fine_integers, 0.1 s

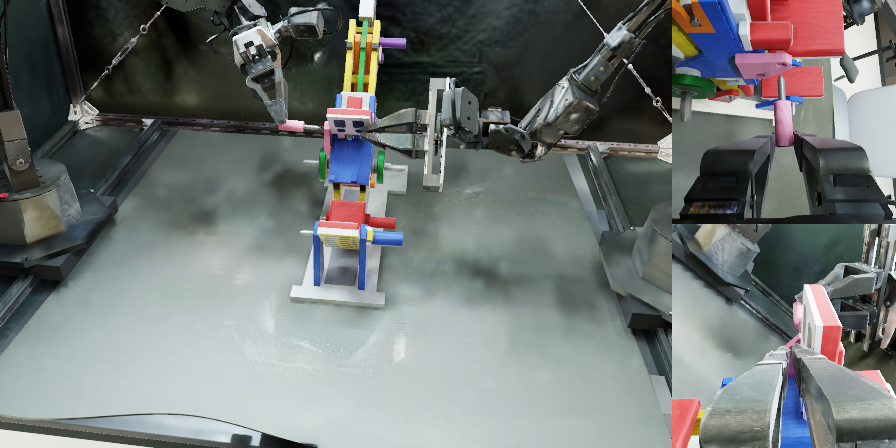R 62 -27 192, -1 100 0, 71 1 71, 0. L 98 100 188, -63 -50 -60, -70 2 71, 13. Camera -745 -87 587, 82 11 -56, 13 -99 0
6223,-2673,19155,-7196,-17629,-17540,0,9845,9994,18836,17218,-14067,-2377,1266

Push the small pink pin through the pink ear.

6214,-2683,19147,-7188,-17629,-17545,0,9869,9962,18809,17218,-14067,-2387,612
